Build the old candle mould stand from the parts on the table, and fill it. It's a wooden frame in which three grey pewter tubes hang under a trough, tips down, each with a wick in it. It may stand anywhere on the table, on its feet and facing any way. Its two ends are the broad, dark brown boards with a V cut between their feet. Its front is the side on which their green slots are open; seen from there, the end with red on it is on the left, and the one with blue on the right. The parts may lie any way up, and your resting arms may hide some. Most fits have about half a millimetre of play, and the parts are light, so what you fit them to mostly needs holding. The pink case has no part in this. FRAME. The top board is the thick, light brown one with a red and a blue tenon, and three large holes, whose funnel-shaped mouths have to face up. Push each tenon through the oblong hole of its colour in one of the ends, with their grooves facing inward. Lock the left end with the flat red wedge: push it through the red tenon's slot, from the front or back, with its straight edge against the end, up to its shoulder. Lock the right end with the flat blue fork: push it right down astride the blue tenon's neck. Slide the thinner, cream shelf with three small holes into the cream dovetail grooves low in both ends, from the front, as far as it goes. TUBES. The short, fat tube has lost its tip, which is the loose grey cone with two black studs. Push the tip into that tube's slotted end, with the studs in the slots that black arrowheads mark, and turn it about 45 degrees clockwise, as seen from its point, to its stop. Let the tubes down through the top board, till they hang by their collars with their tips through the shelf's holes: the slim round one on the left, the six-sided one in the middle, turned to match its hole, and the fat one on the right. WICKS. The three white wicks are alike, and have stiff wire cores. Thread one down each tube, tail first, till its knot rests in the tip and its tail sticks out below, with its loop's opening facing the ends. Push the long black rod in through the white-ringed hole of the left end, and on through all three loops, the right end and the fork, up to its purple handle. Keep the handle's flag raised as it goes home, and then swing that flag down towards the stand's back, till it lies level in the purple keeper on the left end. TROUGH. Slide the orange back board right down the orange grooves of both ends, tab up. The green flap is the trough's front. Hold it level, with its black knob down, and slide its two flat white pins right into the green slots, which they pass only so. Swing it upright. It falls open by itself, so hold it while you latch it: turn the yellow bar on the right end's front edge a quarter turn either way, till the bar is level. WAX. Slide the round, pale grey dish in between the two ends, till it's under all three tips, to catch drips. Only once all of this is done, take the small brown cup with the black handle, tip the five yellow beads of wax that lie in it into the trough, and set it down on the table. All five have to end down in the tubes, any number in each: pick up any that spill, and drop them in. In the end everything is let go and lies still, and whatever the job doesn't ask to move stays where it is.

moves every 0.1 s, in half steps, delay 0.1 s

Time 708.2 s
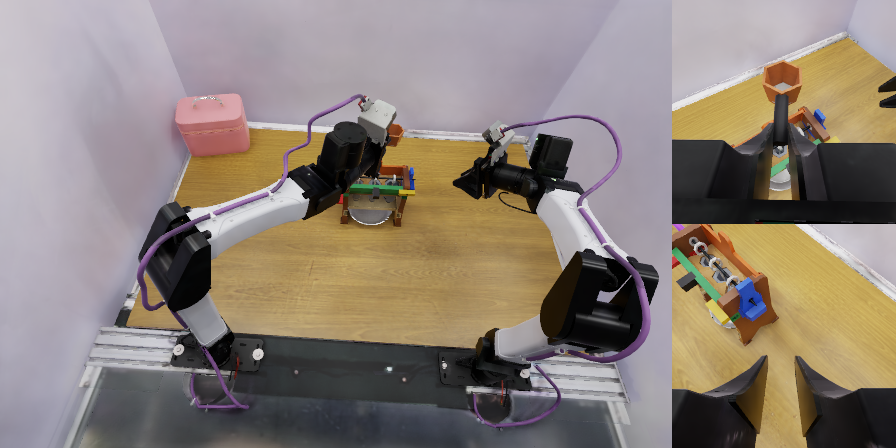C557 R572661389434538565570500571029 L525641391556518581582503443014

L542538447487512519490
L540536449489510517490
L535540455491508513490
L525546464493502511490
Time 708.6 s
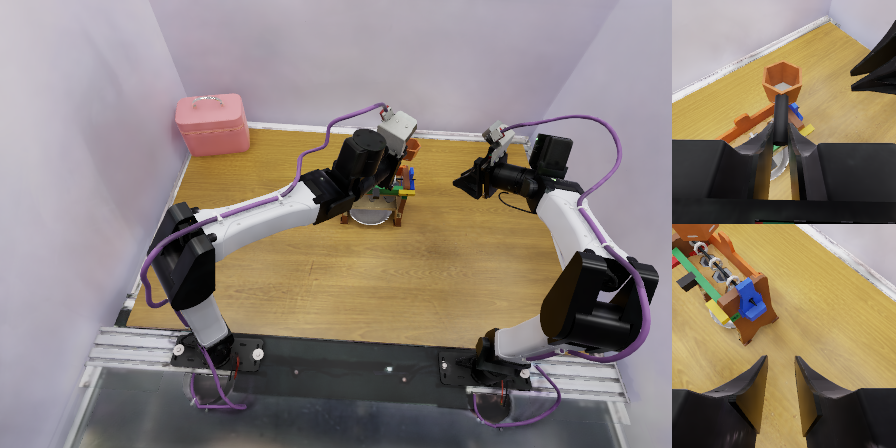C557 R572661389434538565570500571029 L533644383561524576577505437014

L500548494496492504490
L483554515498484498490
L468556528500480494490
L464552533501478488490
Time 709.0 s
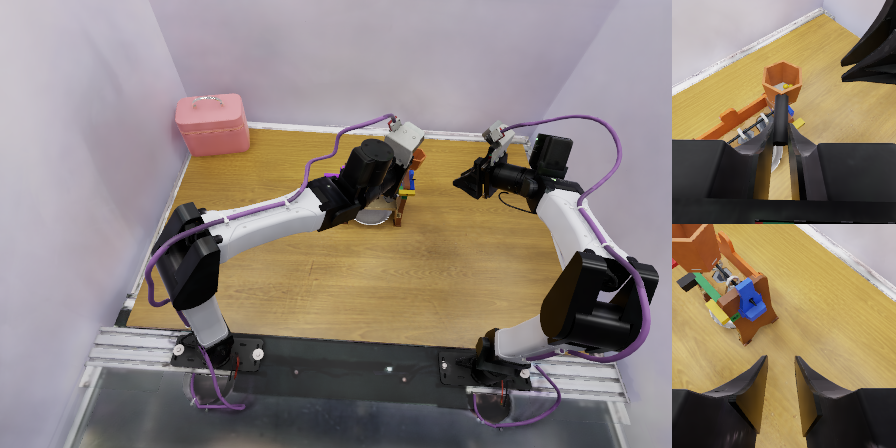C557 R572661389434538565570500571029 L535647381561526575576505436014

L464542535503478486490
L463536537503478484490
L470536528503482486490
L476540522501486486490
